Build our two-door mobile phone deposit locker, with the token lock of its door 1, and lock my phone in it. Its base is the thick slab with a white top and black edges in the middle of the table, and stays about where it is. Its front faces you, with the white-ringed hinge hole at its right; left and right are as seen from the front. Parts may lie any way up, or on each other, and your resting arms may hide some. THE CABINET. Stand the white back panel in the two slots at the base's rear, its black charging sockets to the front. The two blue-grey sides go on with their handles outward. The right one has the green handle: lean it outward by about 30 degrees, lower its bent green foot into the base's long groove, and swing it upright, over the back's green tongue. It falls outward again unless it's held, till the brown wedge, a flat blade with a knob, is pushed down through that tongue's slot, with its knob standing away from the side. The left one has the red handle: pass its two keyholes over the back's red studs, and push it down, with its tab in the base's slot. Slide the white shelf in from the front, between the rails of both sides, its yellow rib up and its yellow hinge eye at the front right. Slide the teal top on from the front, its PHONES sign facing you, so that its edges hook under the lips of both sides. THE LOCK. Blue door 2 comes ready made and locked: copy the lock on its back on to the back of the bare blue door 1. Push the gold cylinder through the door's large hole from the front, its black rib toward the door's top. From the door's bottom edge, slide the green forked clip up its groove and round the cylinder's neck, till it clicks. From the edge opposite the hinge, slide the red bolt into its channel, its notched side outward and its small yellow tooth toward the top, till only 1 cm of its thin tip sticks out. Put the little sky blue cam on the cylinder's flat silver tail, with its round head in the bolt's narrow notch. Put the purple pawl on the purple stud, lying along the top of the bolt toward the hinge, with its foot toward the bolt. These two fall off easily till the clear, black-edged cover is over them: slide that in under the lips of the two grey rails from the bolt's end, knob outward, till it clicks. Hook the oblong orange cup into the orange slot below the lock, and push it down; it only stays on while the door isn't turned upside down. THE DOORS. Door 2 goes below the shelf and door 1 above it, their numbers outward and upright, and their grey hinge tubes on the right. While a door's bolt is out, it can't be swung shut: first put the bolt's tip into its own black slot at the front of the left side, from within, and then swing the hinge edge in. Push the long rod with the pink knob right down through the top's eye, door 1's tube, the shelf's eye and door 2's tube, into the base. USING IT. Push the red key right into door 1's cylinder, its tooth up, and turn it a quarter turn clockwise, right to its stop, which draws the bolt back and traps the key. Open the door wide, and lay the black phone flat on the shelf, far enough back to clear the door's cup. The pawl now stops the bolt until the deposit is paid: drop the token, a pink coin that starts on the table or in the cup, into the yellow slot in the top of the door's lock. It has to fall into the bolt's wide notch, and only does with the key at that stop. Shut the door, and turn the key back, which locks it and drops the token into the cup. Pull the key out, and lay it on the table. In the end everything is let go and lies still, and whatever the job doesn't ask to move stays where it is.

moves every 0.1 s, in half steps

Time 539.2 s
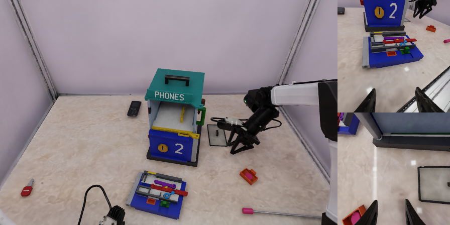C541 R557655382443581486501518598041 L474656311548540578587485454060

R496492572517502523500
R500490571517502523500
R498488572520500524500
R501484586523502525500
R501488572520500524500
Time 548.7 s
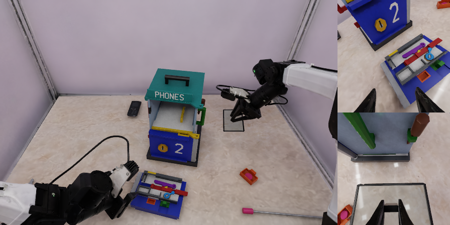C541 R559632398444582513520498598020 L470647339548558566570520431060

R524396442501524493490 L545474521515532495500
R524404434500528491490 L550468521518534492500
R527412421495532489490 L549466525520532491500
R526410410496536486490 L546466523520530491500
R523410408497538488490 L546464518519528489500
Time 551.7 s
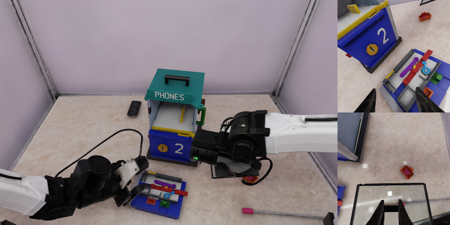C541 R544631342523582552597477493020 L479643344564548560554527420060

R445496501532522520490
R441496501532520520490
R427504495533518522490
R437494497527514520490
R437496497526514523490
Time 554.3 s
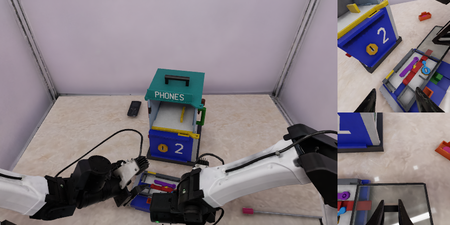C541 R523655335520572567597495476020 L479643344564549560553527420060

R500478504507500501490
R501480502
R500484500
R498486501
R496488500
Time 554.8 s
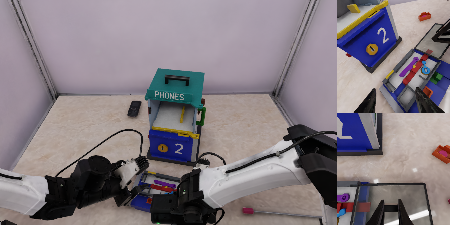C541 R524654336522569569597494476020 L479643344564549560553527420060

R494488501
R494490501
R492490502
R494492501
R494498501
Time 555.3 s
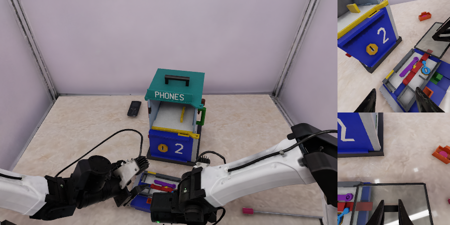C541 R523652336520570569597496476020 L479643344564549560553527420060

hold
hold
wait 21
R500504500
R498508501
R496512500
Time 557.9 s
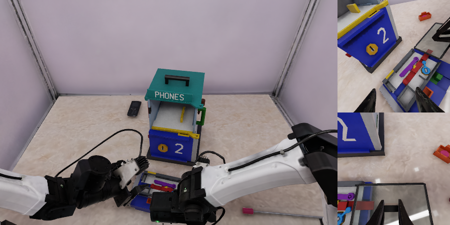C541 R522652336520570569597497476020 L479643344564549560553527420060

R496516500
R496518500
R498518501
R500516500
R500514500
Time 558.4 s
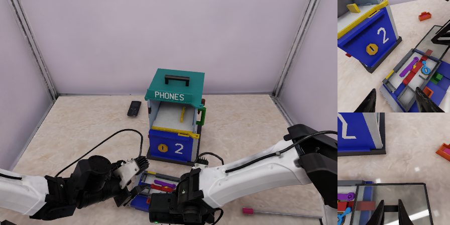C541 R522654336519570569597497476020 L479643344564549560553527420060

R502514499
R504512500
R504512500
R504510500
R506510499
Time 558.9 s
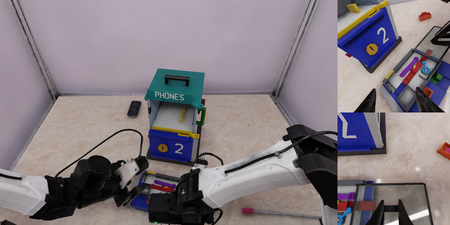C541 R521654336519570569597497476020 L479643344564549560553527420060

R506510499
R504506500
R504504500
R504504500
R504504500
R504502498
R504502498
R504502498
R504502500
R504502500
R504502500
R504502500
R504502500
hold
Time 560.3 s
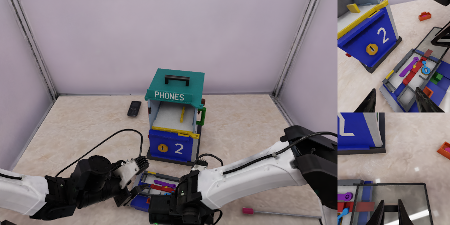C541 R522655336520570569597496476020 L479643344564549560554527420060

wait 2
R498500501
R494500501
R490500502
R486500502
R484500503
R479500503499502503490
R476500505
R475500503
R473500504
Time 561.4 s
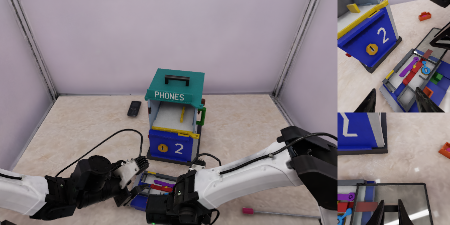C541 R520655336520569569597496476020 L479643344564549560553527420060

R476500505
R476500505
R476500505
R478500504
R479502503
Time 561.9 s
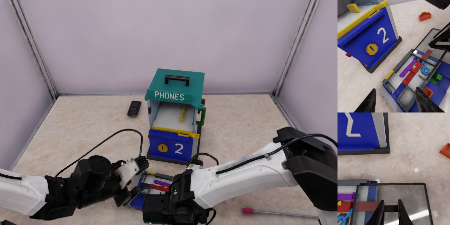C541 R519655337521569569597495476020 L479643344564549560554527420060

R479502503498500505490
R481502502499500507490
R481502502499500507490
R481502502499500507490
R481502502499500507490
R481502502498500505490
R486502502
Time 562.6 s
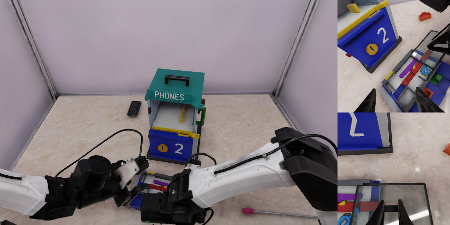C541 R516655337519570569597497476020 L479643344564549560554527420060

R496500500
hold
R505498497
R505498497
R505498497
R505498497
R505498497
R505498497
R505498497
R505498497
R505498497499500498514
R505498497
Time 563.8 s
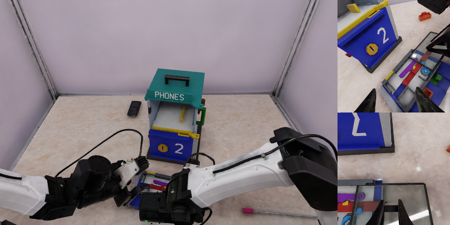C541 R516656337519570569597497476026 L479643344564549560554527420060

R504498498
R500498500501500502492
R498498501501500502491
R498498501501500502493
hold
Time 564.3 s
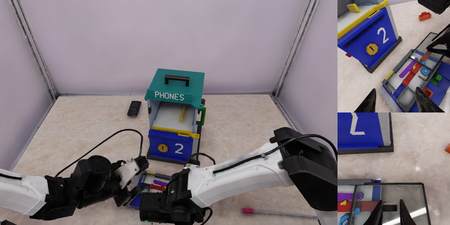C541 R516656337519570568597497476024 L479643344564549560554527420060

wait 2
R493498503
R485498505
R478498506
R470498507
R468500511
R468504513
R465504514
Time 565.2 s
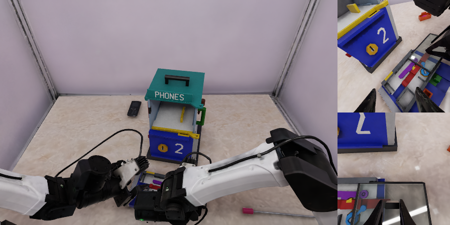C541 R513655337520571567597496476024 L479643344564549560554527420060

R461502516506500504500
R461502516506500504500
R466502516506500504500
R470502516
R472502515
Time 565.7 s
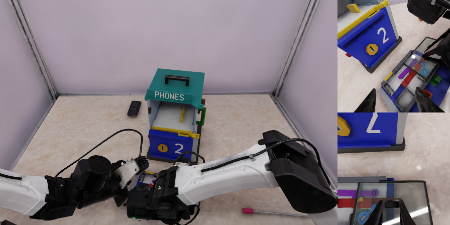C541 R508655338519572567597497476024 L479643344564549560554527420060

R475500516
R475502516
R483502515
R486502513
R490502511
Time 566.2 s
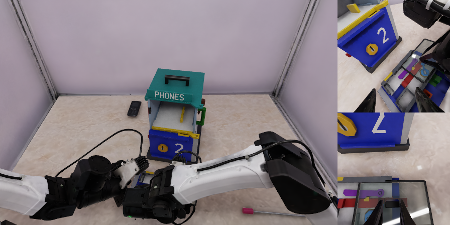C541 R506655338518572567597498476024 L479643344564549560554527420060

R490502511
R492502511
R492502511
R492502511
R494498511
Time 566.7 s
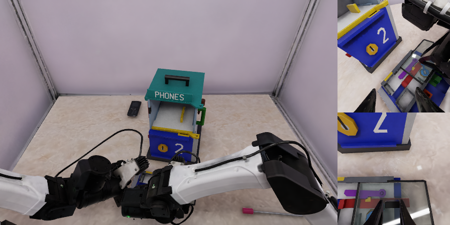C541 R505656339518571568597498476024 L479643344564549560554527420060

R497498508
R499498507
R500498504
hold
hold
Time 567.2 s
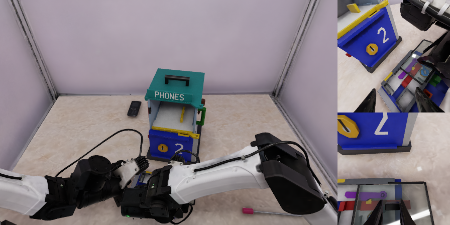C541 R505656340519570569597498476024 L479643344564549560554527420060

R500490500
R500482500
R504474498
R507466497
R530454493
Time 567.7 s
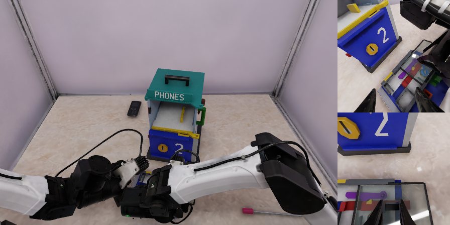C541 R505655340519570569597497476024 L479643344564549560554527420060

R547444487
R573436481495504504500
R593434476491508504500
R576450478491508504500
R579468476483514506500 L504498498496498500533
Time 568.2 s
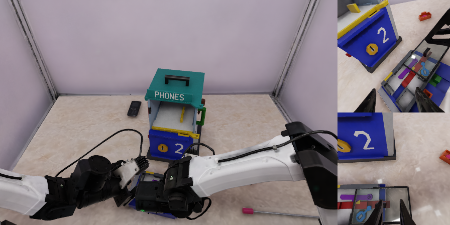C541 R515646339519570569597499475024 L479643344564549560554527420065

R587486474477520507500 L510496498489496501533
R610494471470524507500 L514494496485494501522
R587490474473520508500 L512494497485496501500
R585488474472522511500 L511496495479492503500
R586494475470524512500 L512500492472490506500
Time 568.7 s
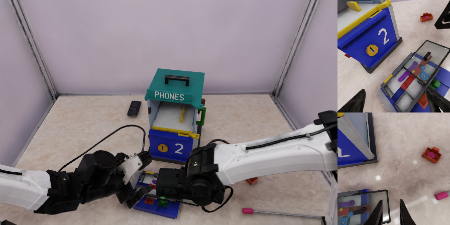C541 R529643338523577559594499465024 L481642346562553558556522420093

R600504473467526509500 L514496491468486506500
R609506478464528513509 L517498490464484508500
R607506479461530516509 L511510486459480511500
R590510475465526514506 L506520484462482513500
R584514481462526518500 L503522483458478515500
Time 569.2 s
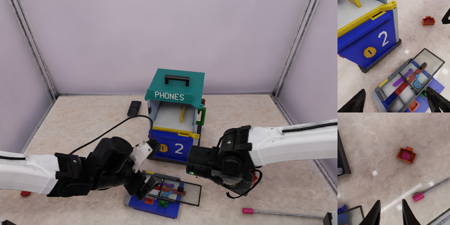C541 R547643340527586542585498448032 L486638346556563553563508423093

R580522482459526521500 L505522482455474517500
R560522478465518519500 L501520484465478514500
R555522490465520525500 L504522485464476517500
R542524496465518530500 L500528482462472518500
R544536510463522535500 L510530484457466522500
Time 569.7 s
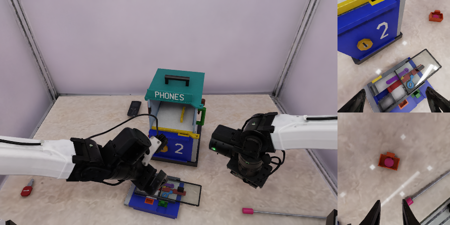C541 R561646344524594523574497433032 L489639346545577545573497432093

R546538527465528538500 L513528485457462522500
R527542534470522539500 L508534483460460523500
R511542532474516539500 L500538482463462524500
R498540523476510533500 L492536482469468523500
R490540516479506530500 L493538481472466524500
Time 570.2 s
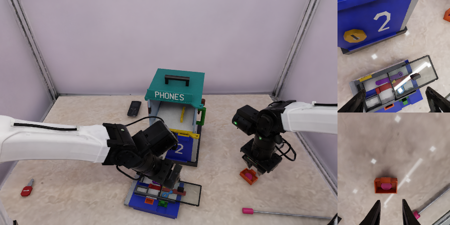C541 R571652354512599506560498420032 L495643347530588536586491450093

R484532512483504526500 L493536481473468523500
R481524511489504523500 L498532481477470522500
R478512504491500519500 L493532481480472523500
R475504498495498518500 L489528481483474521500
R474498497496498515500 L490524483485478520500
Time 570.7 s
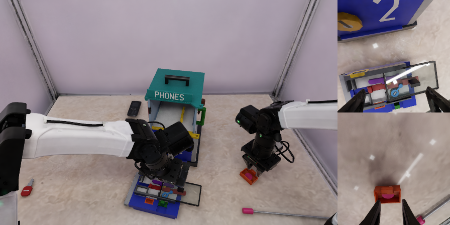C541 R572656356507600501557496418032 L498647346518594529593493465093

R476496496498498514500 L490524483487480519500
R478496495497498512500 L485518483491484518500
R478496495497498512500 L485520483491484518500
R480496494497498512500 L487520482490484520500
R483496497498498510500 L488516484492488517500
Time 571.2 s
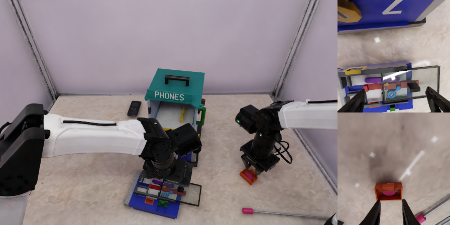C541 R570656356503600499558497419032 L500649346511596525597495475093

R488496499 L486514484494492516500
R494496501 L478510482496496515500
R498496501 L479506483497498512500
R501496502 L482506484499498512500
R501496502 L484506485499500512500
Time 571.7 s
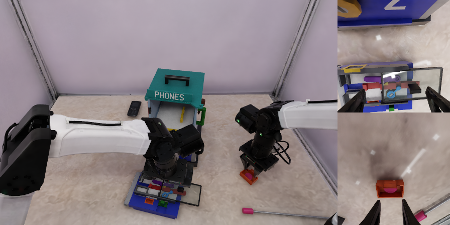C541 R569656356501600498558498419032 L499650345508597524597498478093

R501496502 L485506487500500509500
L489504492501500506500
L493502499
L495502503
L496502502
